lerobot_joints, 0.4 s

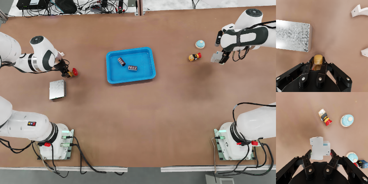R joints 5 2 -5 -143 0 145 -68, 467 -516 106, 0 0 -100, 94 -34 0, 77. L joints -5 8 3 -152 -3 159 -107, 419 522 34, -1 -1 -100, 95 32 -1, 37. Camera -144 -28 1029, 38 5 -92, 0 -100 -6
{"right_j1.pos": 5.3, "right_j2.pos": 1.8, "right_j3.pos": -4.6, "right_j4.pos": -143.3, "right_j5.pos": -0.2, "right_j6.pos": 144.9, "right_j7.pos": -68.4, "right_grip.pos": 88, "left_j1.pos": -5.4, "left_j2.pos": 8.1, "left_j3.pos": 3.4, "left_j4.pos": -152.1, "left_j5.pos": -2.5, "left_j6.pos": 159.4, "left_j7.pos": -107.4, "left_grip.pos": 42}

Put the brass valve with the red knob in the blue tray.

{"right_j1.pos": 5.3, "right_j2.pos": 1.8, "right_j3.pos": -4.6, "right_j4.pos": -143.3, "right_j5.pos": -0.2, "right_j6.pos": 144.9, "right_j7.pos": -68.4, "right_grip.pos": 42, "left_j1.pos": -5.2, "left_j2.pos": -4.6, "left_j3.pos": 3.6, "left_j4.pos": -153.2, "left_j5.pos": 0.6, "left_j6.pos": 148.2, "left_j7.pos": -109.9, "left_grip.pos": 0}
